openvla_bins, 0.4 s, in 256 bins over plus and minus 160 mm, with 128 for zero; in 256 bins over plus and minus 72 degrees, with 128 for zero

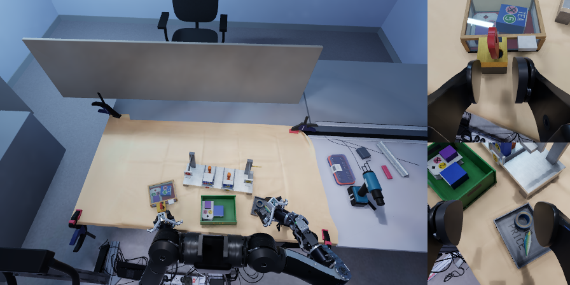R 224 292 1117, -61 -22 77, 71 -58 40, 75. L -248 348 1180, -25 -53 81, 96 -22 15, 33. Camera 1255, 1 -55 -83

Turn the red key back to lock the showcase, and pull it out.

128 128 128 128 128 128 217 123 121 139 129 129 128 79
